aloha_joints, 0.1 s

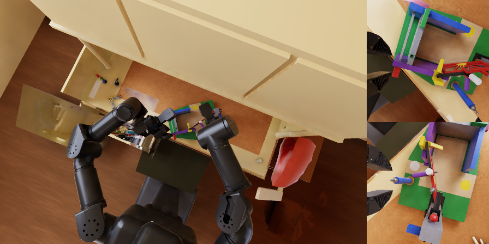R joints -121 -1 122 -57 -99 81 32, 520 -68 189, 0 0 -100, 75 -66 0, 33. L joints -77 45 -61 -86 144 89 52, 434 138 145, 5 -39 -92, -60 -75 29, 28. Camera 413 46 1126, 11 4 -99, 38 -93 0
[-1.336, 0.792, -1.060, -1.497, 2.507, 1.551, 0.907, 0.30, -2.118, -0.018, 2.133, -0.991, -1.729, 1.409, 0.554, 0.35]

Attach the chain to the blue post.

[-1.435, 0.835, -1.140, -1.533, 2.305, 1.560, 0.636, 0.29, -2.118, -0.018, 2.133, -0.991, -1.729, 1.409, 0.554, 0.36]
